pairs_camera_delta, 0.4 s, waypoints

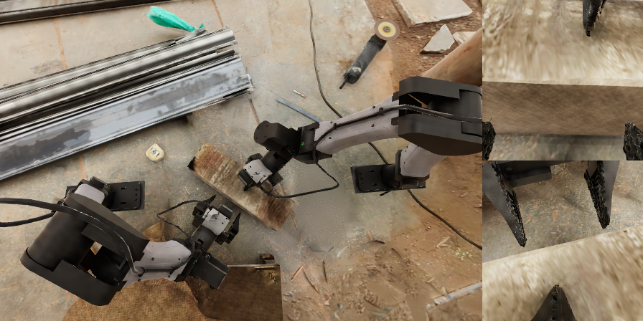R 18 79 691, -61 68 42, -66 -72 22, 0. L -47 139 710, 46 -58 67, 83 56 -9, 88. Camera 828, 4 -24 -97

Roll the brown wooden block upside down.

R: position x=-10 y=-3 z=+3 rotation rx=+0.3 ry=-3.4 rz=+1.1 | L: position x=+7 y=-8 z=+3 rotation rx=+0.1 ry=-0.1 rz=+0.5 grip=+2
